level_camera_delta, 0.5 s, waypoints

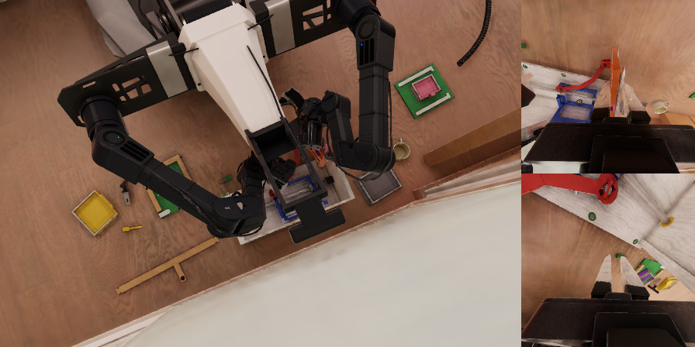R -26 1389 200, -16 98 -15, -61 -22 -76, 14. L 139 1341 338, 0 100 -1, 82 0 57, 17. Camera 1494, 0 99 15, 100 0 0

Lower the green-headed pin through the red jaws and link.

R468497519474560496506 L500500500500500500487
